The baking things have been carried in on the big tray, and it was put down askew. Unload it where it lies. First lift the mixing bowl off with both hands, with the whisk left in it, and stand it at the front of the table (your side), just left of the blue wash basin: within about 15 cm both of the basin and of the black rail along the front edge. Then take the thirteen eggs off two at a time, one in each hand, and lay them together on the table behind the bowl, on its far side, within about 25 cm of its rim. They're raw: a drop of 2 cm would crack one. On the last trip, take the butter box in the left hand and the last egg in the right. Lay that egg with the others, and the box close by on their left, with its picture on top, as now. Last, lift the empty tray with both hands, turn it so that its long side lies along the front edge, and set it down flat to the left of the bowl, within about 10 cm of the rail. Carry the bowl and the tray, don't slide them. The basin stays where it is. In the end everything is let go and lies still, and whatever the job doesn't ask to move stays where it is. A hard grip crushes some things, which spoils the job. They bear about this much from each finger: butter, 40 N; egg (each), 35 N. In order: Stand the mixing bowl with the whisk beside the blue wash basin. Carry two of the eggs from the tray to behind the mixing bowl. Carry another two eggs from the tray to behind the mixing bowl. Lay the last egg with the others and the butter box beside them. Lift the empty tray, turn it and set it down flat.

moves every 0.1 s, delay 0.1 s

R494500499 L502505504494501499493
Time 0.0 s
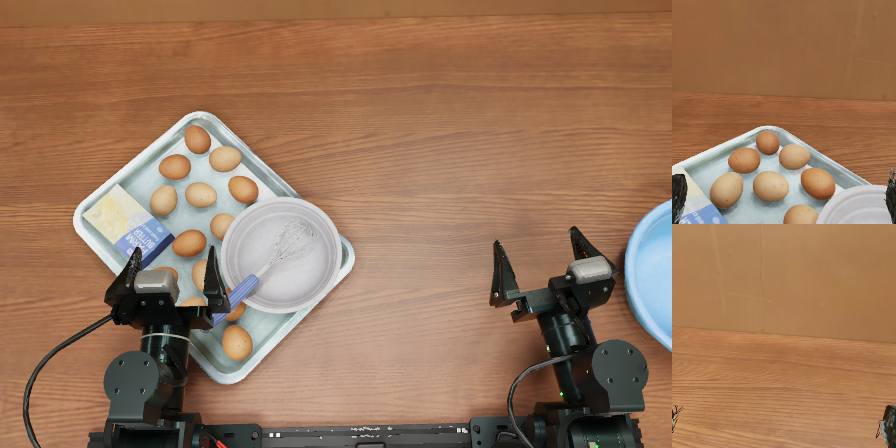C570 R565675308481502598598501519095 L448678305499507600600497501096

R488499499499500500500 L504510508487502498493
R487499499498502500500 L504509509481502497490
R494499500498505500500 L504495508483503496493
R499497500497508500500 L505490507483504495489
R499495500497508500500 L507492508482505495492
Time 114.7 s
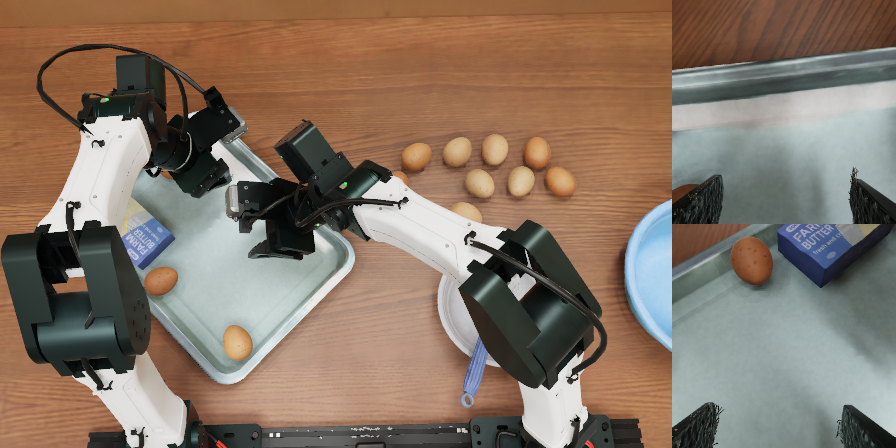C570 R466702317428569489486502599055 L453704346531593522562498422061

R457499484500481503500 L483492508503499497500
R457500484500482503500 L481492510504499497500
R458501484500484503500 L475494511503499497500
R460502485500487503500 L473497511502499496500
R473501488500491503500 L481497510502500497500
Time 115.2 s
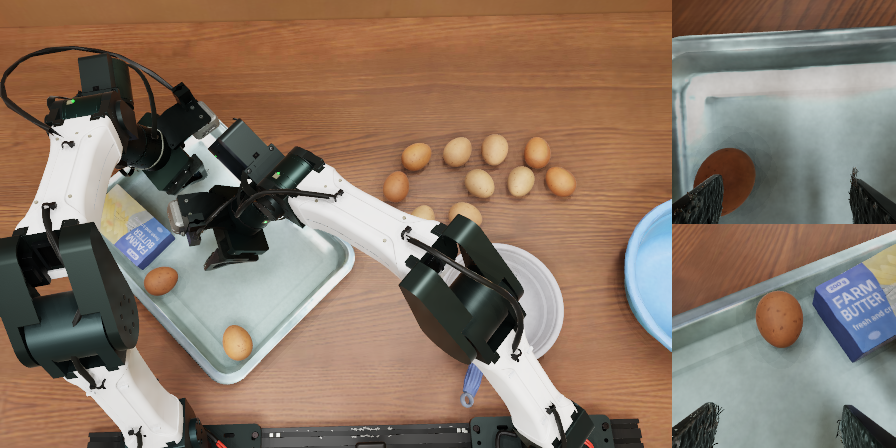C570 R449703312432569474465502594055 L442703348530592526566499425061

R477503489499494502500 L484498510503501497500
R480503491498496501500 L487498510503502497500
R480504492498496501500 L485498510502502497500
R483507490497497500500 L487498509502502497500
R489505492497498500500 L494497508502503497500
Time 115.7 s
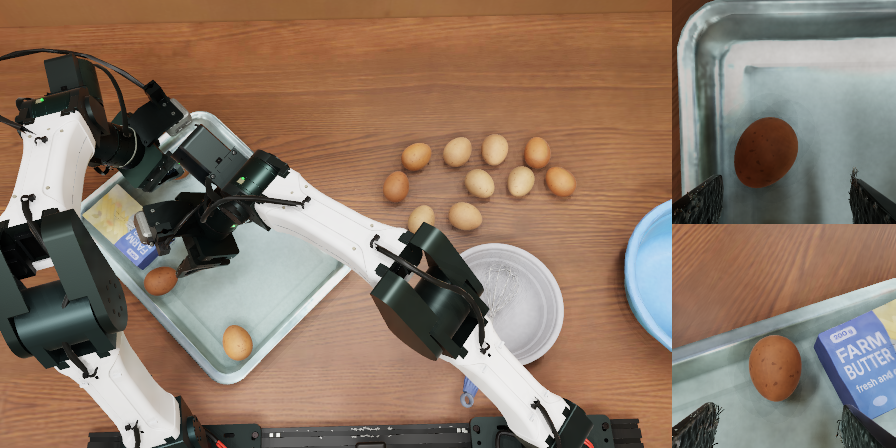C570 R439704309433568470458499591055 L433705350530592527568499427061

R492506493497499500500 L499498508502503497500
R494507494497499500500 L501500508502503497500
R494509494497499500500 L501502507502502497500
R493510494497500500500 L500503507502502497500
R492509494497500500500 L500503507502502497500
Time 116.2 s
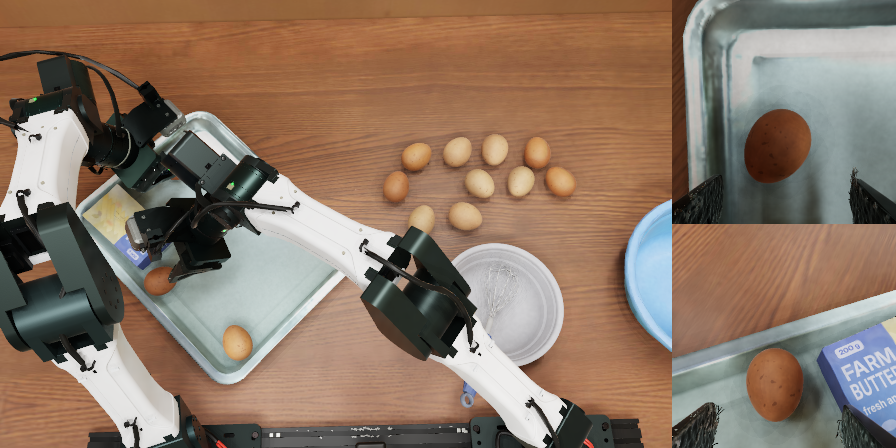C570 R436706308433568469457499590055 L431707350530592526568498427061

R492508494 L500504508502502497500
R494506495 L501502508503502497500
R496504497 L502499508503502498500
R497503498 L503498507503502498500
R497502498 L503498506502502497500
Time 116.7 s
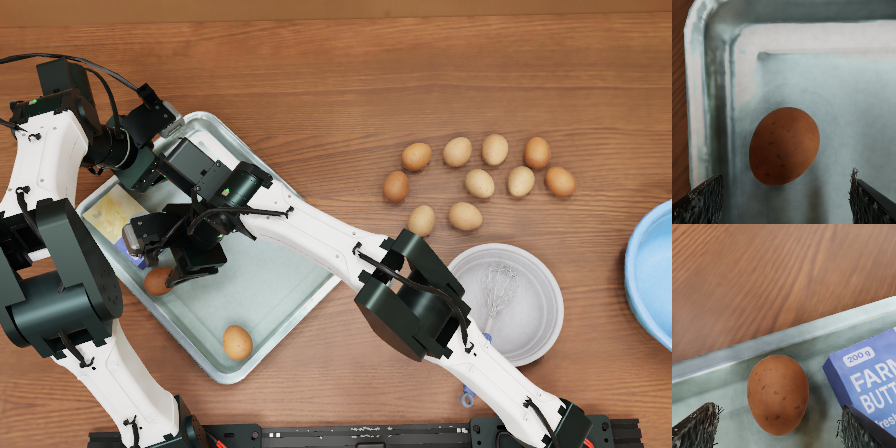C570 R434708307434568468456500590055 L430708351530592526568498426061

R497503498 L503498505502502497500
R498503498 L503498505502501497500
R498502498 L502497505
R499501498 L501496505
R499500498 L500497504
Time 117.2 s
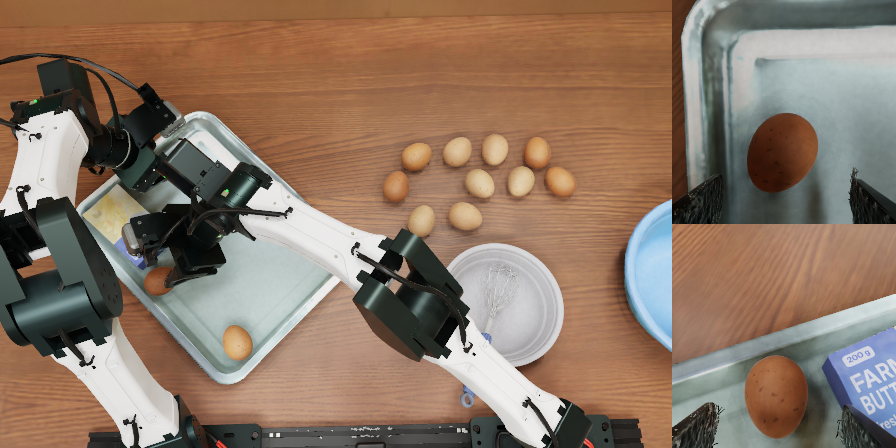C570 R434709307433567468457501590055 L431708352533591527567498426061

L500498502
hold
hold
hold
hold
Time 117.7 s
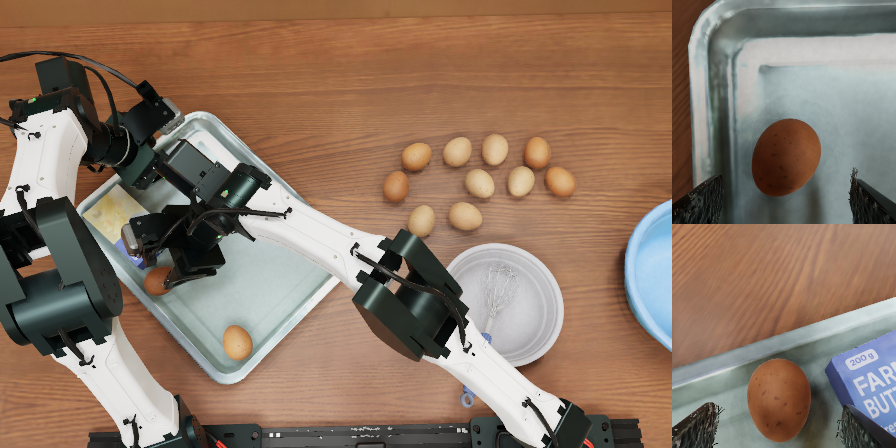C570 R434708306433567467457502590055 L431708352533590527567498426061

R499508499 L505508501499501501500
R499516498 L510516501
R501517496 L510515500
R503525493497500495500 L510520495497501500500
R502527493497500495500 L512524494496501499500
R500527494498500496500 L512527493495501499500
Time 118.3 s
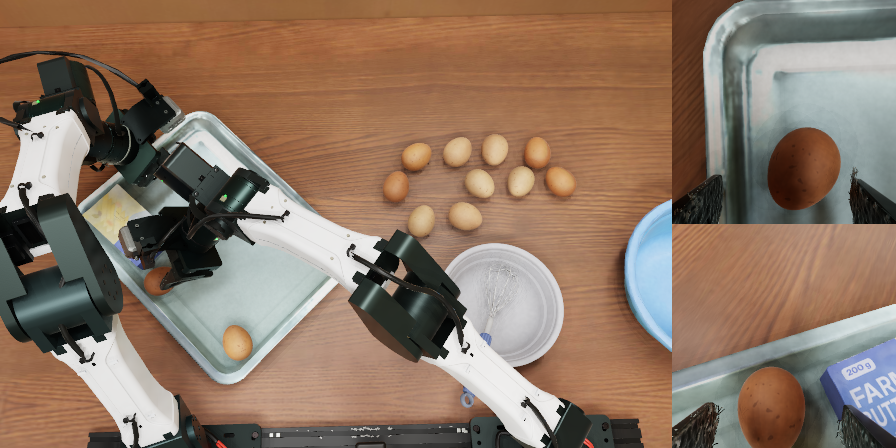C570 R432711306432566468457499590055 L430710355532589531567502426061

R499519496 L512523492494501499500
R500515497 L512520492495500499500
R500513499 L511517493496500500500
R500514499 L511518493496500500500
R500512499 L510517492496500499500
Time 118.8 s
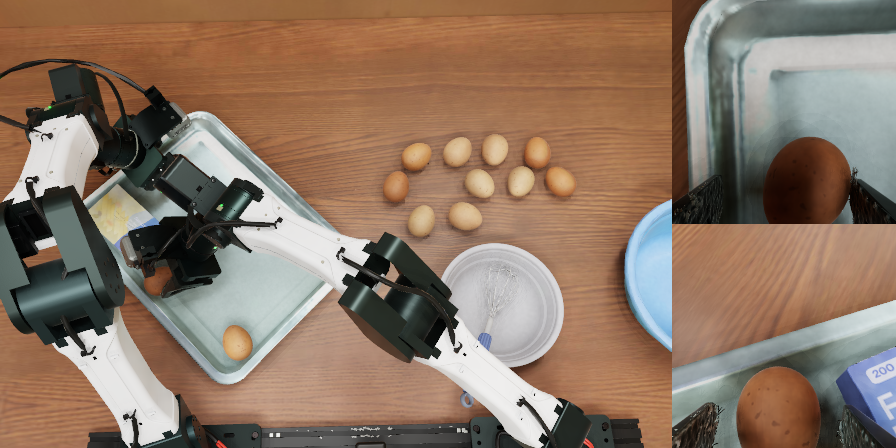C570 R431716304433566466456501590055 L431715356533590530566501425061

R500511499 L508517492496499499500
R499510500 L506517492496499500500
R499508501 L506515492496499500500
R499506501 L506514491495499499500
R499502502 L506512490495499499500
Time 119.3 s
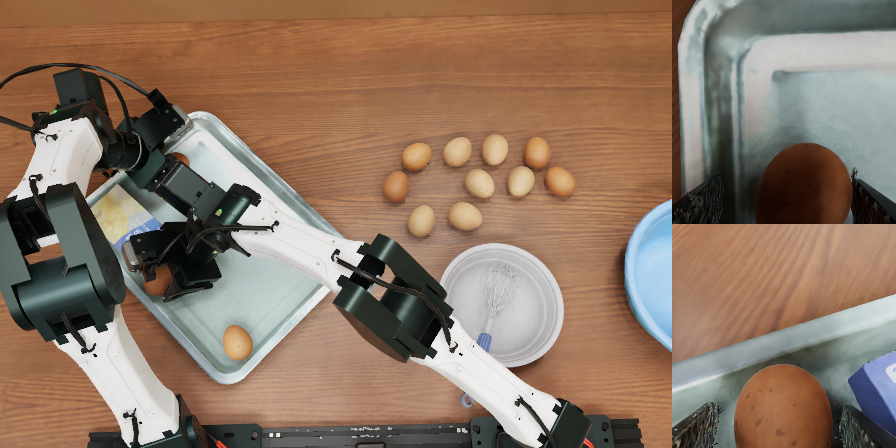C570 R430720304434567465456503590055 L431718356532589531567502425061

R499500502502501500495 L506511491495499500495
R500500503502501500495 L506511491496500500495
R501501502501501500494 L506510491496499500494
R502502502501501499494 L505509493496500500494
R502502501500501499494 L504505496498500501494
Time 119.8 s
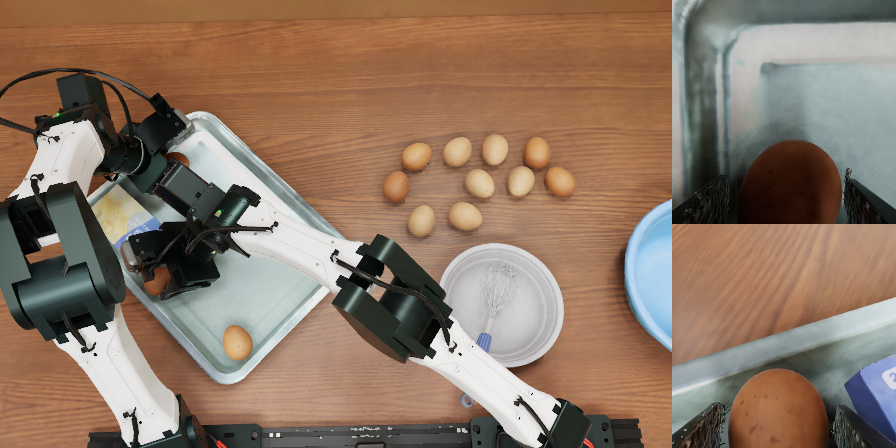C570 R429720304433566466456501590047 L432720355533590529567499426055

R503502501500501499494 L503502498499500501494
R502502500500501499494 L501501498499500500494
R502502500500501499494 L500498500500500500494
R502500500500500499494 L500498501500500500494
R502500500500500499495 L499498501500500500494
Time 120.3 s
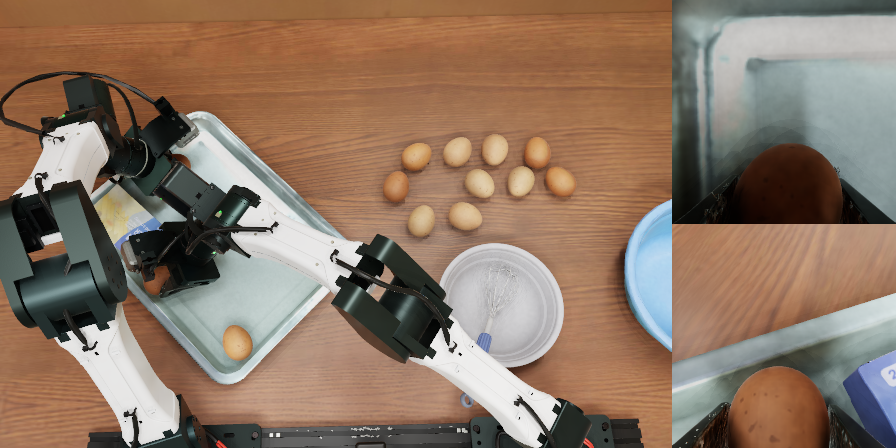C570 R429720304433566467457501590041 L433721354533590527567498426045

R502500500500500499495 L499498501500500500495
R502500500500500499507 L499498501501500500495
L499498501501500500507
hold
hold
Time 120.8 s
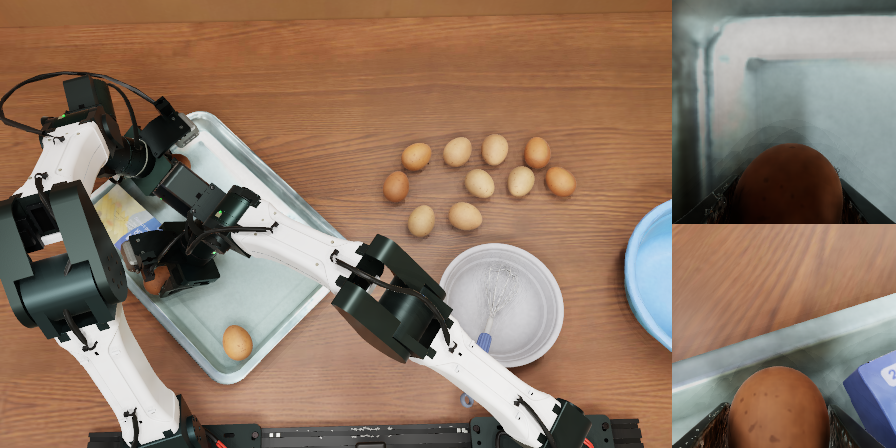C570 R429720304433566467457501590041 L433721354533590527567498426045

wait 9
R496490503502500503500 L499490507503500501500
R492480506504500505500 L497481513506500502500
R490461508505501507500 L495464518509500503500
R487443510506501510500 L494448523511500504500
R497431512506504510500 L506439518510501503500
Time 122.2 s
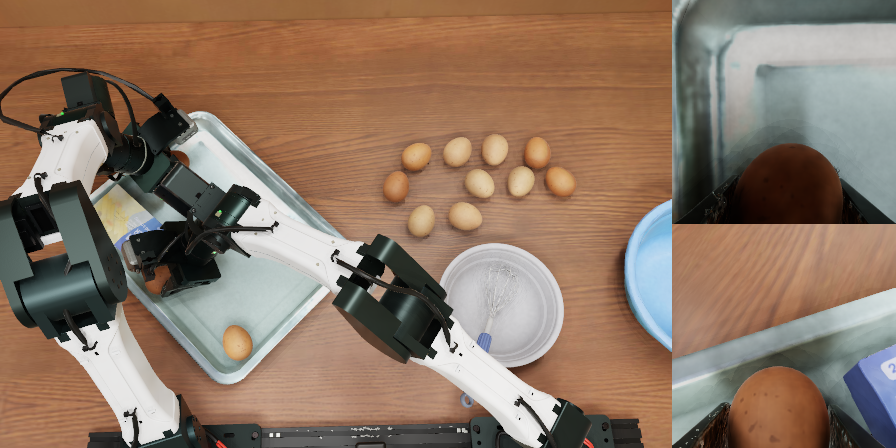C570 R430720304434568468458502591041 L432719355532590529567500426045

R507420512504506510500 L519436511507502502500
R520428510502509507500 L528447504504502501500
R528445512499512504500 L530459502502501501500
R535468514497515501500 L526470499501500501500
R537482514496518499500 L524475498500499501500
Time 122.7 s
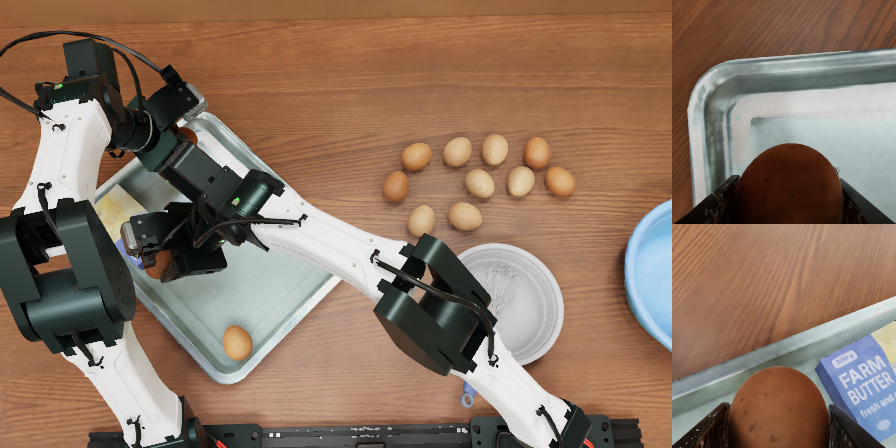C570 R438700306430567477466496594041 L441703356533590529564501423045

R538485513496520499500 L524477498500499502500
R537483512497521499500 L526478497500499502500
R537481513498522500500 L527479497
R537481514499523501500 L528481496500498501500
R537483516499525502500 L528484493
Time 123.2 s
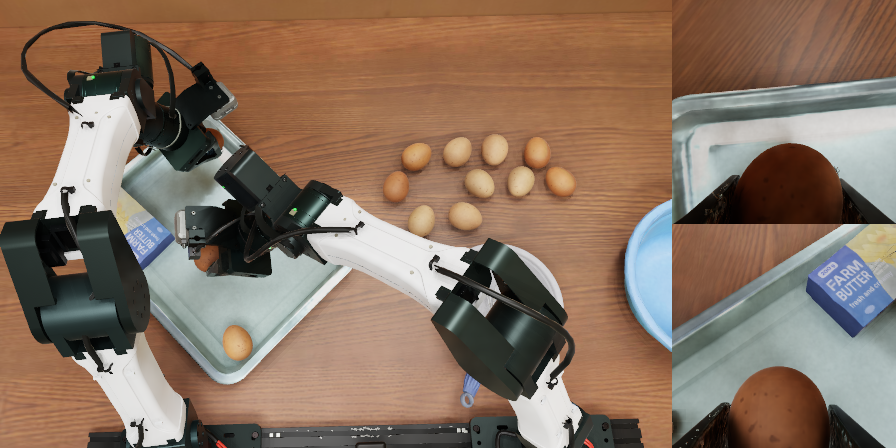C570 R456700308431572492490501599041 L452699354533591525563499422045

R537485517499525502500 L529489492498498501500
R538487517499526502500 L529492492
R538488517500526502500 L529493493499498502500
R538488517500526503500 L528493494
R537488518500526503500 L528492496501498502500
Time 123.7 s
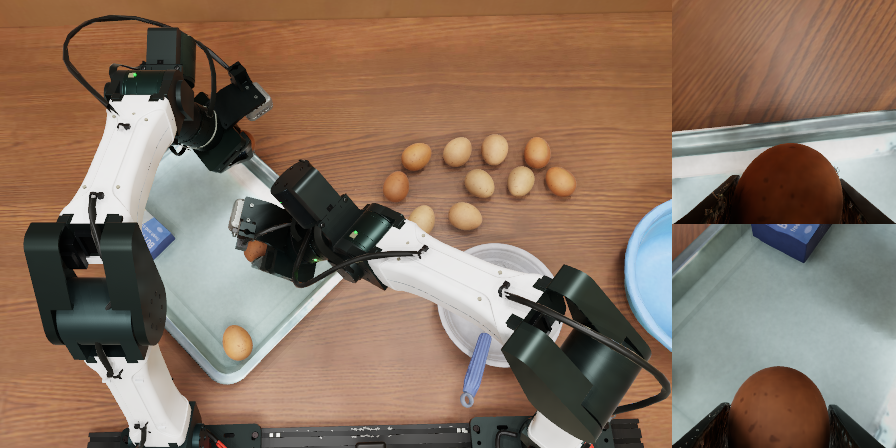C570 R474699311435575513520500598041 L465698352533592522562497422045

R538488519500526503500 L528492497
R538489519500526503500 L528492497501498502500
R538489518501526503500 L528493497
R538489518501526503500 L528493498502498502500
R538489518501526503500 L528493500502498502500
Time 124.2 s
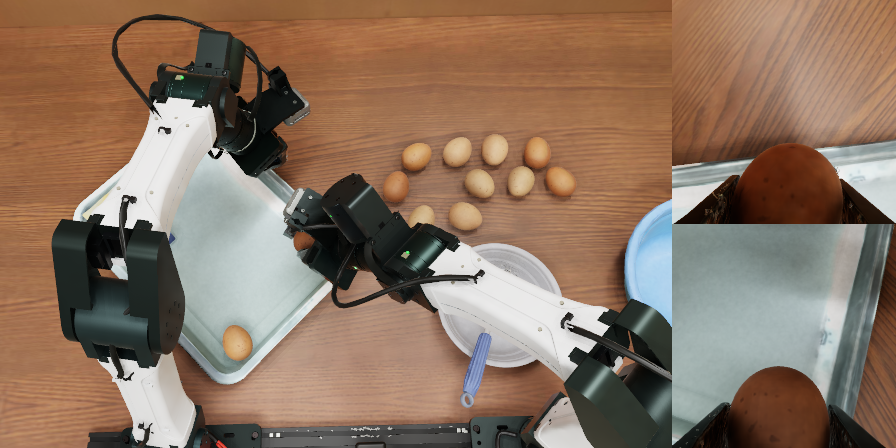C570 R492699314445577532549499587041 L478698350531593520561496421045

R539489519501526503500 L528494501502498502500
R540491518501526503500 L528494502502498502500
R541492517500526503500 L529494504502498501500
R542494516500526503500 L530494506503498501500
R541493516500526503500 L530497506502498501500
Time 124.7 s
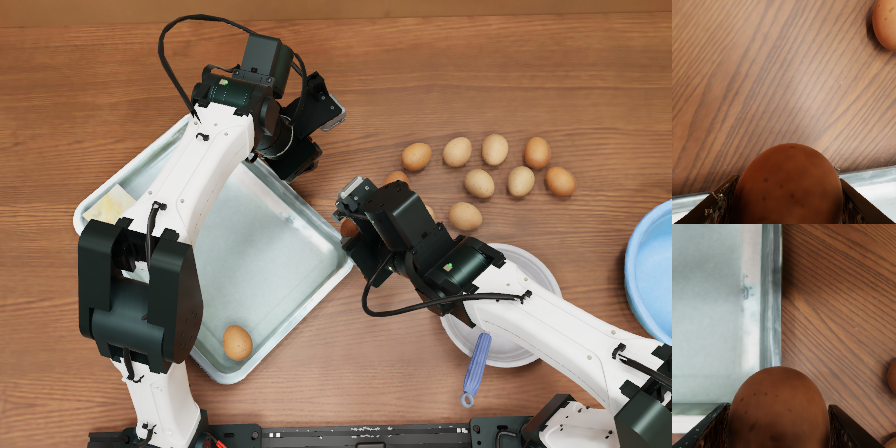C570 R509699318458578547573498568041 L490697347530593519560497420045

R541493515500526503500 L530501505
R541493515500526503500 L530503505501498502500
R542494515500526503500 L530503505501498502500
R542494515501526503500 L530502506
R542494515501526503500 L530502505500498502500
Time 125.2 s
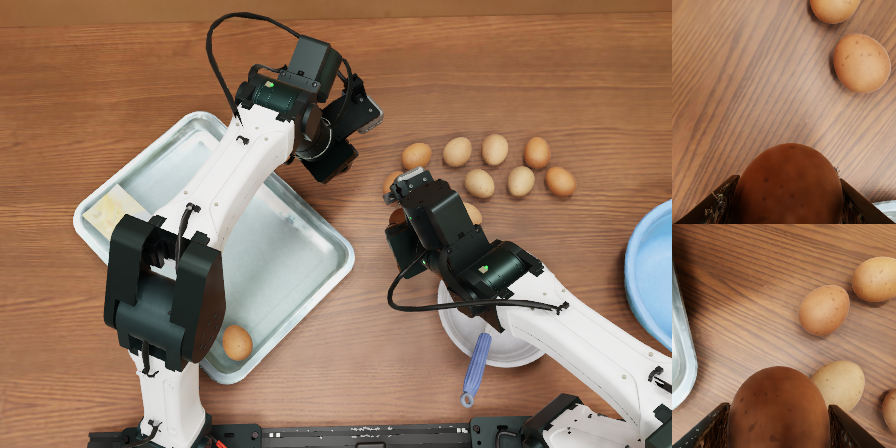C570 R527699321476580556591498542041 L502697347530593519558498419045

R543494514501526503500 L530502504500498502500
R543495514501526503500 L530502503500498502500
R543495514501526503500 L530503502500498502500
R543495514501526503500 L530503502500498503500
R543494514501526503500 L530503502500498503500
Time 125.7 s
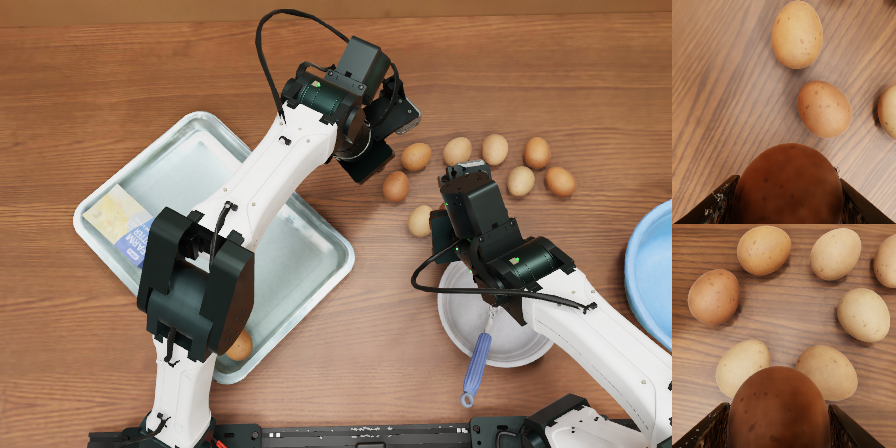C570 R545700324496581558599497511041 L515698346529594518557498418045

R542493514502525503500 L530504502500498502500
R542492515502525503500 L530504502
R541491517503525503500 L529504502500498502500
R541491518503525503500 L530505502500498503500
R541491521504524502500 L530507502501498503500
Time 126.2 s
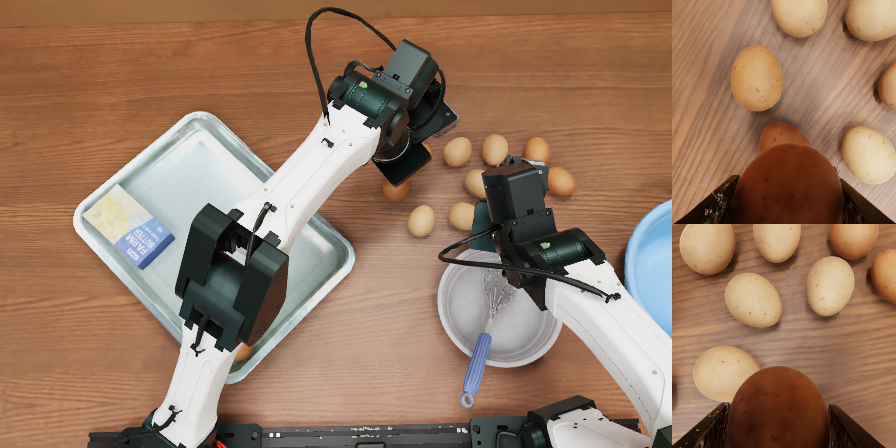C570 R564702325515584553598496479041 L527698345528594517557498418045

R541491522504524502500 L530508502501498502500
R541494521504521502500 L529511501
R541497521504519502500 L529512501501498502500
R537505520505515502500 L527520501501498503500
R532511522506512502500 L525526501501498503500
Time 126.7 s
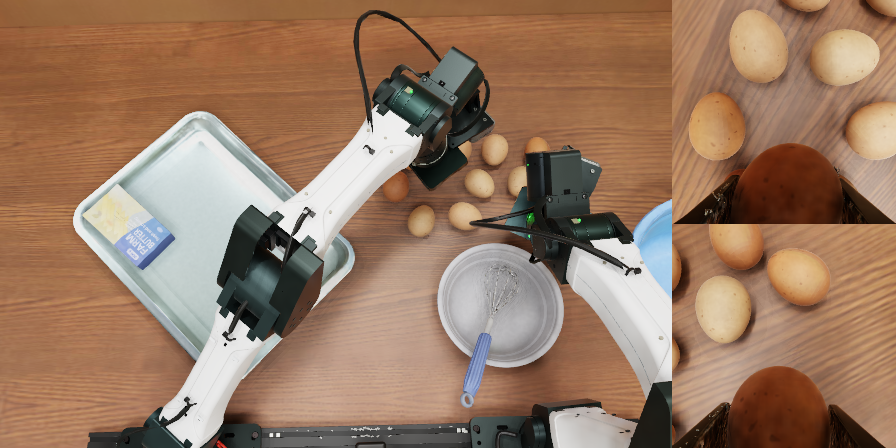C570 R581704327528585545588495453041 L540701345528595516556498417045

R520520517505508502500 L515533501500498502500
R510528510502505502500 L507534502
R503529504500503502500 L501532503
R502524505 L497532500499498504500
R502518506 L497527500500498503500
